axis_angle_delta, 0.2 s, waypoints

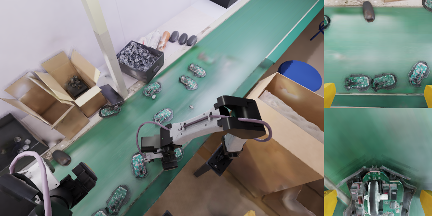R 192 -33 12, 0 0 -100, 84 -55 0, 87. L 277 269 323, 48 -2 -88, 0 -100 2, 94. Camera 80 115 811, 33 -34 -88, -72 -70 0

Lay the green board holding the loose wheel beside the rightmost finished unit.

right position: 0.1 0.0 0.2; rotation: 1.00 -0.03 0.00 0.4; gripper: 8.2
left position: 0.0 0.0 0.0
